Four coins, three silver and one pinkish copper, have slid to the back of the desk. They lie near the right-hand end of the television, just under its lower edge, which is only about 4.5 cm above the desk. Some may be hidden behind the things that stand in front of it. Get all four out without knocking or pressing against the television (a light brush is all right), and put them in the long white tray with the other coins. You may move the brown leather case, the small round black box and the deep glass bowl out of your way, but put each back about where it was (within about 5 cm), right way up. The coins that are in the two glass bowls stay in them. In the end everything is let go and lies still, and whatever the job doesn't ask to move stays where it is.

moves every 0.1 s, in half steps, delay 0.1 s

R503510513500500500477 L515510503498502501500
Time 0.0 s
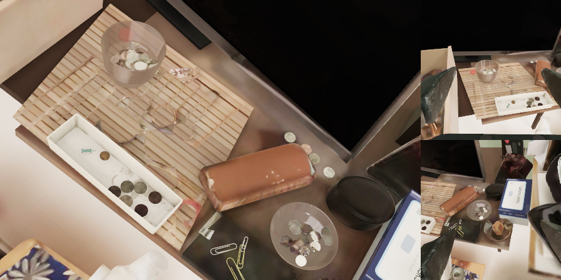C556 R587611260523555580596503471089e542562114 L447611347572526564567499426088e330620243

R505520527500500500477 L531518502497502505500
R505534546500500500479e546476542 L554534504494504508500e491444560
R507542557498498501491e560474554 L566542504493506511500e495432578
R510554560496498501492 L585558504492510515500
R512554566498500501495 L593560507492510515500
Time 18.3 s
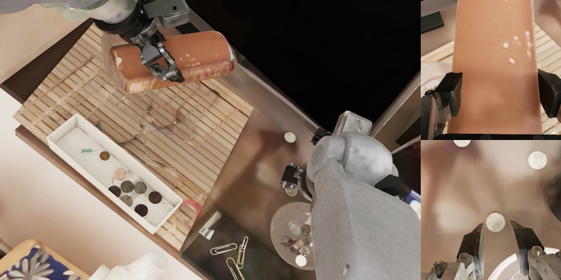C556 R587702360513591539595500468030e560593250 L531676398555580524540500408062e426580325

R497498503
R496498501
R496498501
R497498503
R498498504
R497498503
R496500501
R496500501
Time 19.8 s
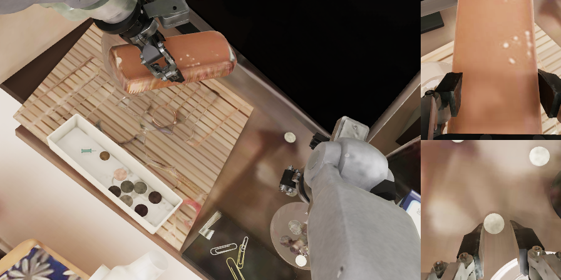C556 R588705360513591540595500468030e560596251 L531676398555580524540500408062e426580325

R493508498498500501478
R490508498498498501484
R492506499498498501494
R492506499500498500494
R492506499500500500494
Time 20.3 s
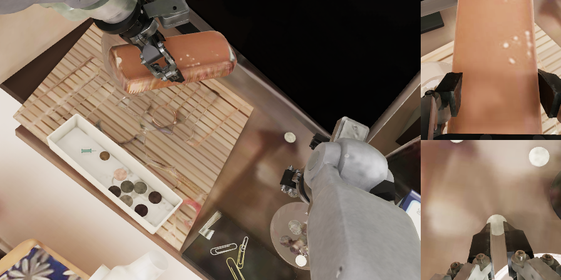C556 R588705360513591540595500468015e560595251 L531676398555580524540500408062e426580325

R490488495
R492470491
R492438488
R494414487e509420479
R466406487503496500490e506408474
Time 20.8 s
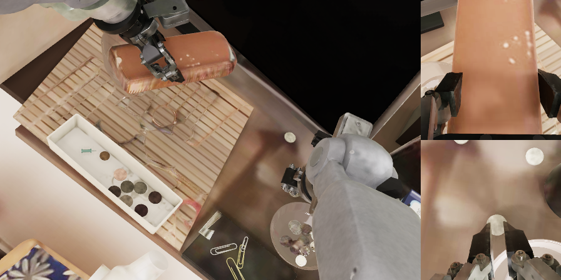C556 R586697358513591539594501467015e562588248 L531676398555580524540500408062e426580325

R447408485503494497490
R410442493506492498490
R388470504509488498490
R371494503508486501490
R372498504508488501490
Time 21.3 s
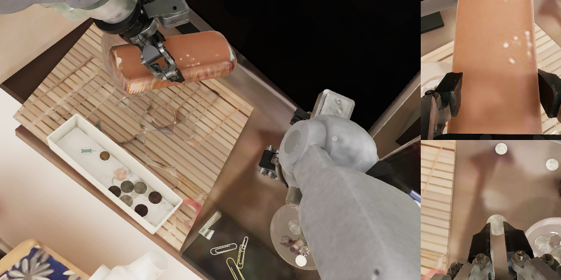C556 R567684357513588546596500473015e562573244 L531676398555580524540500408062e426580325

R373500506507488499490
R372502504507488499490e493508511
R375508505509488498490e498522513
R369516504508488501490
R372524501506488500490
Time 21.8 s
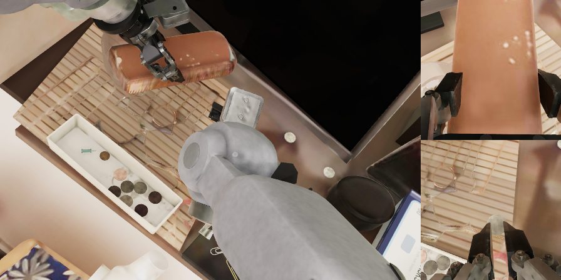C556 R539685359511584554598500481015e559575247 L531676398555580524540500408062e426580325

R374526503506488500490
R379528503507490499490e482548528
R381532502507490499490e485558529
R397530499505490503490
R419522498504492502490
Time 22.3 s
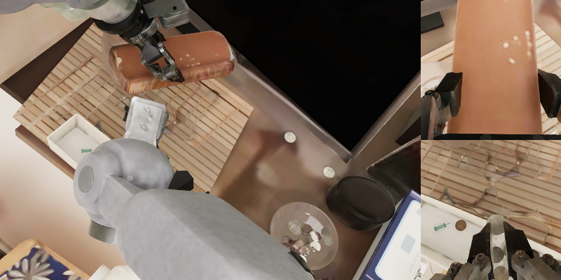C556 R512691361507580560599500489015e554582253 L531676398555580524540500408062e426580325

R460510500
R479504497e503518503
R496500498e509514498
R496502498
R496502498
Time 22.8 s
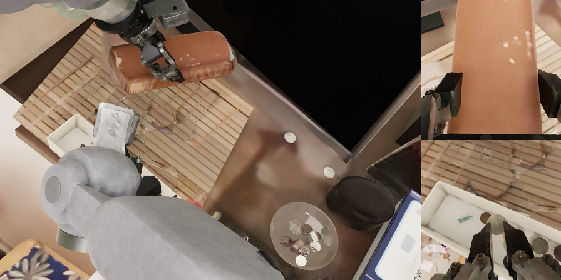C556 R508692361506579561599500490015e553586255 L531676398555580524540500408062e426580325

R496502498
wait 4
R497512503
R497524505
R500534506
R504538507e508554501
R502536509e511562498
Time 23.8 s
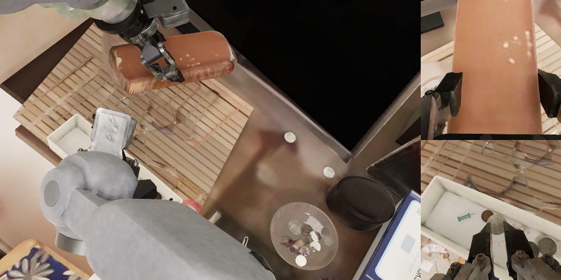C556 R507697362506579561600499491015e552590256 L531676398555580524540500408062e426580325

R500538506
R501520504498502501516
R501506502500500500516
R500500500500500500514
R501500502500500500505
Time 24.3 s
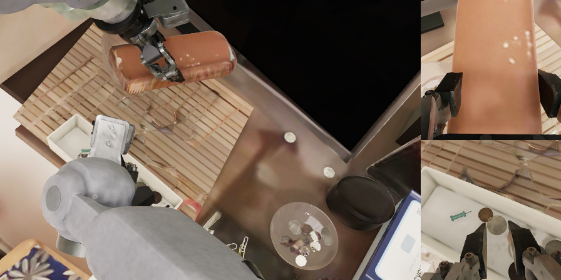C556 R507702363506579561600500490029e553596256 L531676398555580524540500408062e426580325

hold
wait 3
R500476500
R500452500
R512416505e529474478
R525398505e536466472
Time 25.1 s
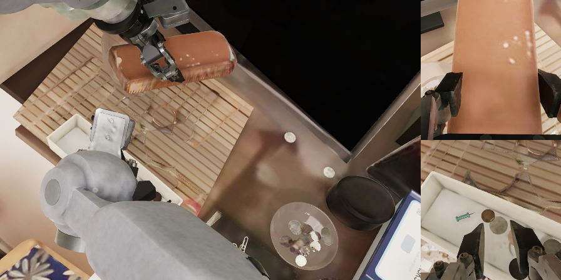C556 R507695362506580560600499491030e555594255 L531676398555580524540500408062e426580325

R562420508507516499500
R593450510510530497500
R612486504509534495500
R616496506509532495500
R621502507509532495500
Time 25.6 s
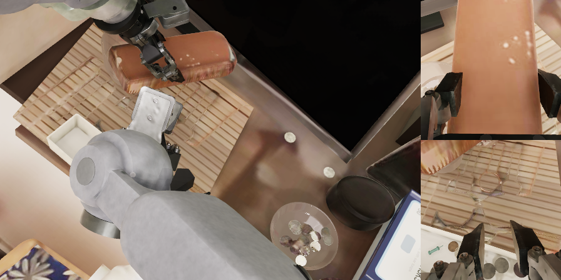C556 R528683364521575562595498470030e561591250 L531676398555580524540500408062e426580325

R625504504509532495500
R625502504509532495500
R625504504509534495500
R625504504509534495500
R623504502509532495500
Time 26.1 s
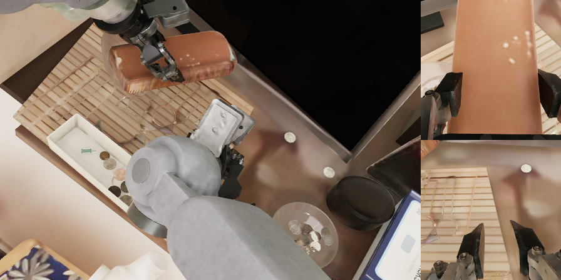C556 R557683366541569560583498445030e564595247 L531676398555580524540500408062e426580325

R625502501509532495500
R626502503509534495500
R617512505507532496500
R604524508506530495500
R584538512503520497500
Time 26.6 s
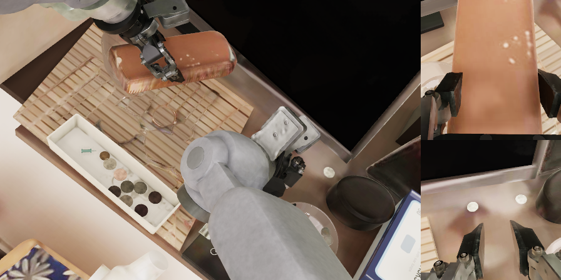C556 R586685367559563551566500424030e562601249 L531676398555580524540500408062e426580325

R570548514502512499500
R566554512500510500500
R560560512500508500500
R549556511500508500500
R546550508499508498500
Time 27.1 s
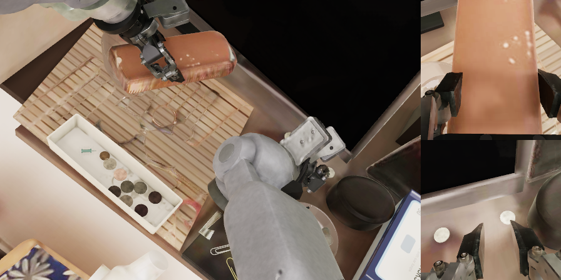C556 R601698371563562547560501420030e556611253 L531676398555580524540500408062e426580325

R525528505
R510510499
hold
hold
hold
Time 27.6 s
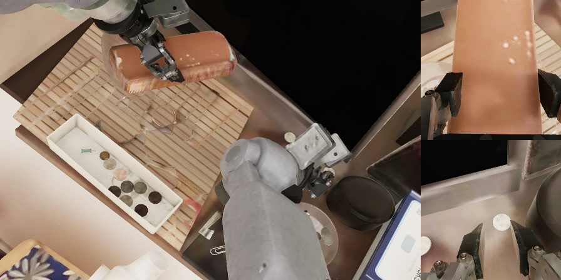C556 R604701372564562545558500419030e550617256 L531676398555580524540500408062e426580325

hold
R508508501
R515518503
R516524500
R511524498
R504516499
R502512499
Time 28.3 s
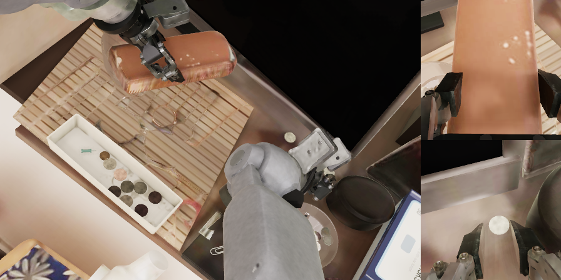C556 R607705373564562545558500418030e548620256 L531676398555580524540500408062e426580325

R499510498498500501478
R497510497498500501478
R496508498498500501484
R494508500498498501494
R494508500498498501494
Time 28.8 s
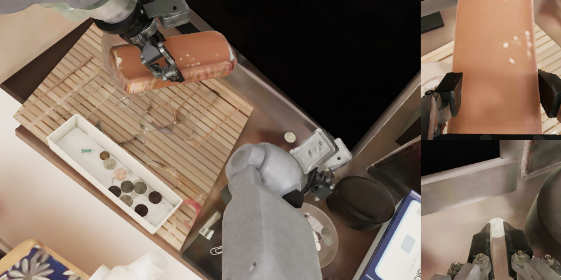C556 R607705373564562545558500418015e548620257 L531676398555580524540500408062e426580325

R496508498501500502494
R488492495
R481476490
R463452487498496501490
R450432485500492500490
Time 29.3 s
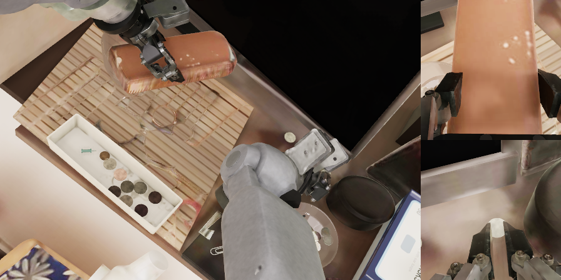C556 R603702370564562545558499419015e552615254 L531676398555580524540500408062e426580325

R432422482501490502490
R421418478501490502490e546414474
R404432480498484504490e531422478
R394444480494480502490
R390470479491478505490
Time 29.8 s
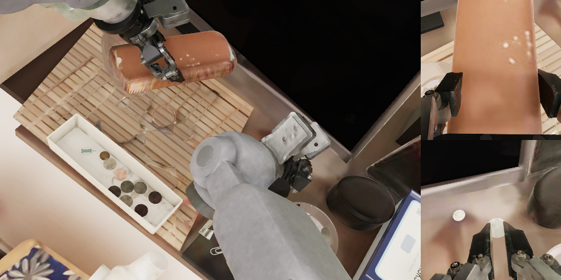C556 R583685365558564550566499425015e562599249 L531676398555580524540500408062e426580325

R382486485489476509490
R384494484489476509490
R385492485490476506490
R384498484488476508490
R380500487489476509490
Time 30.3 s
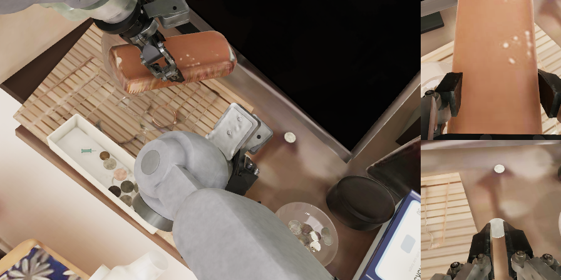C556 R554685361542573554580497440015e562593249 L531676398555580524540500408062e426580325

R379504488491476508490
R379508485490478506490
R379516485488478508490
R380518487491476508490
R383522487491478508490e480524517
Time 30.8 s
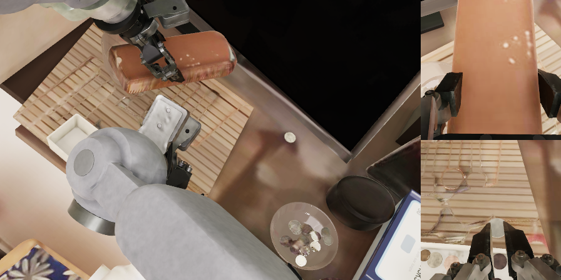C556 R526687358527580554590498457015e557592253 L531676398555580524540500408062e426580325

R385528483488478508490e477530520
R405524487491482508490
R430516492495488507490
R466508495497494503490
R487502498e500512500
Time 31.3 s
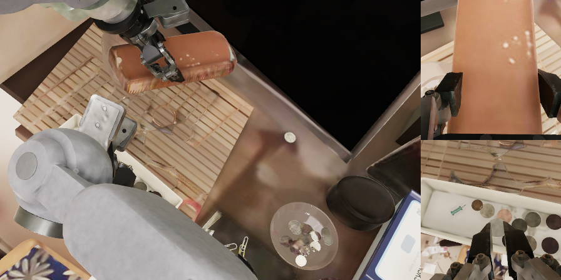C556 R506692355516584551595500470015e553596256 L531676398555580524540500408062e426580325

Re503512497
hold
hold
hold
hold
hold
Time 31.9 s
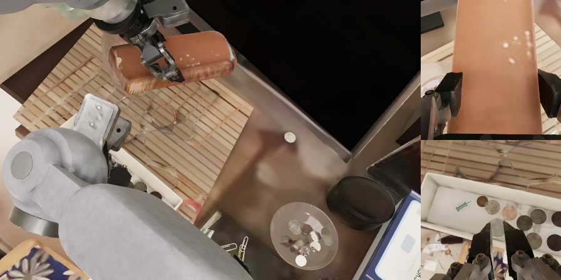C556 R506692355516584551595500470015e553598256 L531676398555580524540500408062e426580325

hold
hold
R503514503500506500490
R505528506500512500490
R501538507500512500490
R501540507500512500490
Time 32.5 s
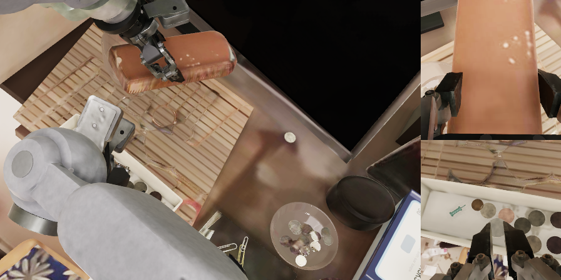C556 R507696356519584550593500464015e552600257 L531676398555580524540500408062e426580325

R501524504500508500516e490528506
R498510501498502501516e497516500
R494502500500500503514
R498500501500500500505
hold
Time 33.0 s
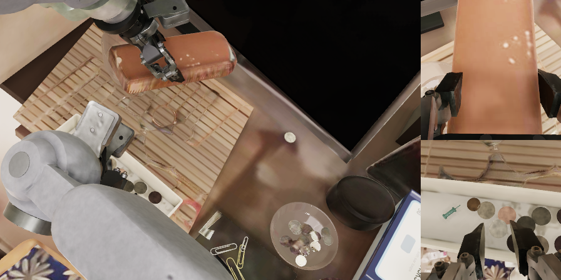C556 R508699357521584549592500461029e550603258 L531676398555580524540500408062e426580325

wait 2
R497478500
R499454498
R514424507503500500500
R533410511506502500500
R574434518512504495500
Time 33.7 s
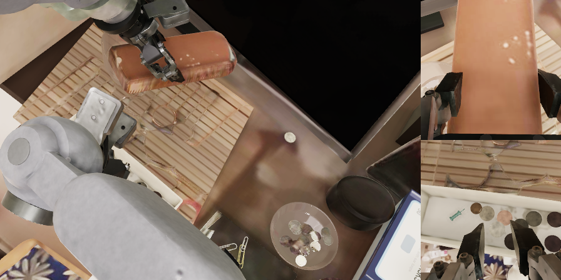C556 R510688357521584550592500461029e553599256 L531676398555580524540500408062e426580325

R599466523518504493500
R615494520515504493500e553504460
R616502516513504494500
R615504517513504494500
R615506517513504494500
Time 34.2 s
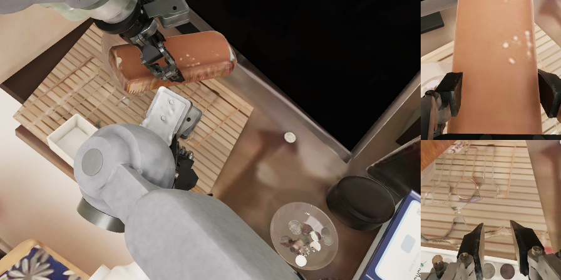C556 R536683363528575560591499459029e563597248 L531676398555580524540500408062e426580325

R615504517515506493500
R618504518515506493500
R616506516513504494500
R619506516513506494500
R617512523515506493500e511504488
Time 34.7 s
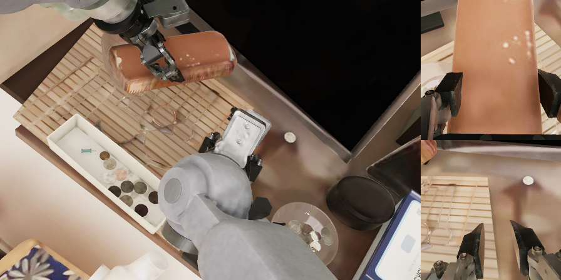C556 R563683369534564569590500456030e569599242 L531676398555580524540500408062e426580325

R611520528515506493500e502508499
R592534537509504495500
R569546544
R546562550
R538566554
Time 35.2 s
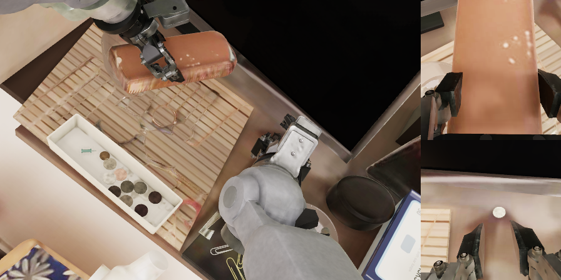C556 R583692379537558572589501454030e566606244 L531676398555580524540500408062e426580325

R528560548
R524548537
R515526521
R508510506
hold
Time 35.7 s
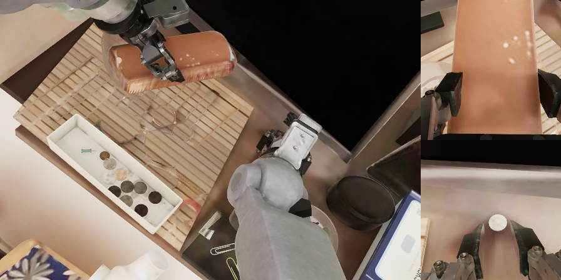C556 R588701386538559572589500454030e557615251 L531676398555580524540500408062e426580325

hold
hold
R502510509
R509518513
R508522509
R507522505
